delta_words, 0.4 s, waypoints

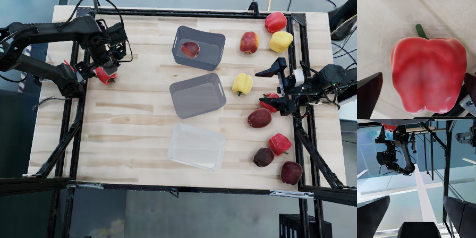R 258 741 267, -99 -9 -5, 6 -10 -99, 80. L -293 897 395, -11 99 -9, -77 -14 -62, 80. Camera 959, 0 98 21, 100 0 0

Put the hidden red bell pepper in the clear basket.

R right 0 L left 4 down 25 near 3 tipaway 0 open 1
